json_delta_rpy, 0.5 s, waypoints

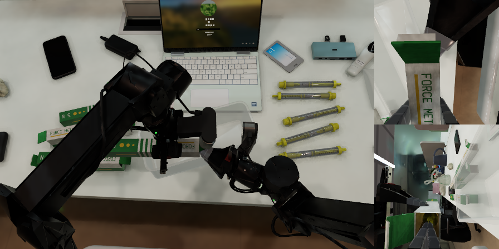R 282 34 164, 46 89 -2, -1 -2 -100, 0. L 286 92 178, -1 -17 -99, -100 -2 1, 32. Camera 3 4 850, 45 9 -89, 5 -100 -7

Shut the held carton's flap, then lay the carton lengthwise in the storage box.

{"right": {"position": {"x": 0.7, "y": -36.7, "z": 46.5}, "rotation": {"roll": 0.1, "pitch": -0.5, "yaw": -0.3}}, "left": {"position": {"x": 0.0, "y": 1.0, "z": -0.2}, "rotation": {"roll": 0.1, "pitch": -0.1, "yaw": 0.0}, "grip": 0.30}}
